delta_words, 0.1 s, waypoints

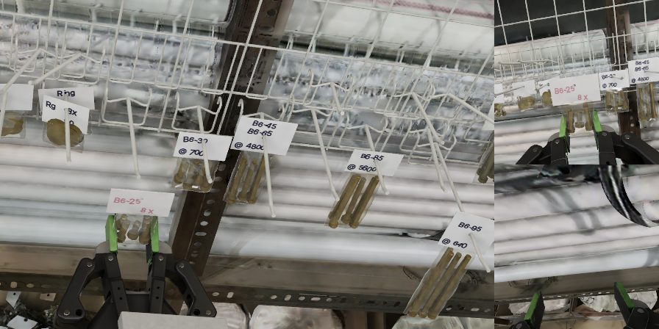R 643 775 712, -12 57 81, 99 2 14, 88. L 55 625 528, -17 -22 96, 98 0 18, 31. Camera 1454, 18 69 70, 97 -25 0

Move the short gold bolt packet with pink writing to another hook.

L left 1 up 1 away 4 tipaway 0 close 31
